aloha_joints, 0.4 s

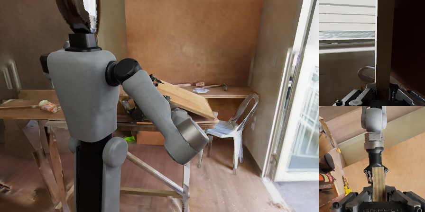R joints -114 35 41 129 -27 24 10, 367 -146 185, 71 70 7, 22 -32 92, 18. L joints 151 50 -91 -85 -3 -5 -3, 686 -14 161, 58 -73 -37, -20 31 -93, 17. Camera -651 -678 572, 83 43 -36, 46 -89 -1
[2.644, 0.868, -1.583, -1.485, -0.046, -0.085, -0.044, 0.17, -1.994, 0.611, 0.718, 2.252, -0.476, 0.423, 0.169, 0.17]

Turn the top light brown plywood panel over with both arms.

[2.500, 0.844, -1.582, -1.403, -0.105, -0.177, 0.190, 0.00, -1.621, 0.557, 0.490, 2.249, -0.245, 0.323, 0.047, 0.00]
